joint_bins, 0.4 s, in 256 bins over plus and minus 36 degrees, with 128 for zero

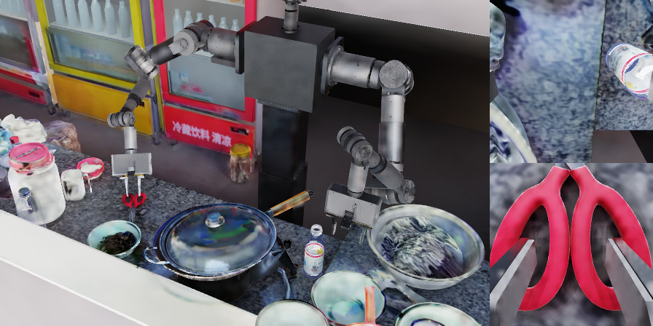R joints 92 -31 -108 -92 75 46 -31, 368 -485 28, 48 32 -82, 55 -84 0, 36. L joints -124 -76 113 -114 -36 135 -41, 459 417 257, 2 -2 -100, 1 -100 2, 80. Camera 1718 737 1381, -73 -39 -56, -47 88 0

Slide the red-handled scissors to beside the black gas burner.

131 124 126 133 127 129 126 10 128 128 128 128 128 128 128 255
